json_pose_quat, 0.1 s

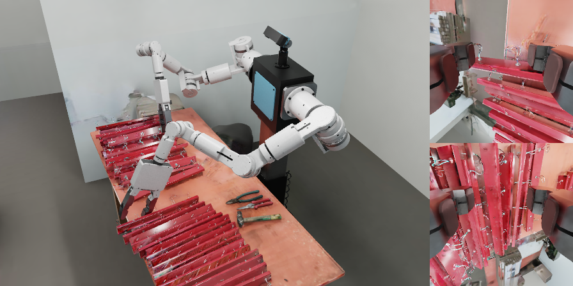R 514 -255 176, 3 43 -90, -2 90 43, 100. L 789 183 52, 49 9 -86, -86 -12 -50, 101. Camera 871 1474 1298, -28 -78 -56, -94 34 0
{"right": {"position": [0.514, -0.255, 0.176], "rotation": [0.019, -0.008, 0.976, 0.218], "gripper": 0.100}, "left": {"position": [0.789, 0.183, 0.052], "rotation": [0.203, -0.731, 0.631, -0.162], "gripper": 0.101}}

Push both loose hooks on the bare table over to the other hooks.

{"right": {"position": [0.512, -0.253, 0.176], "rotation": [0.017, -0.011, 0.976, 0.218], "gripper": 0.101}, "left": {"position": [0.788, 0.184, 0.052], "rotation": [0.204, -0.733, 0.629, -0.161]}}
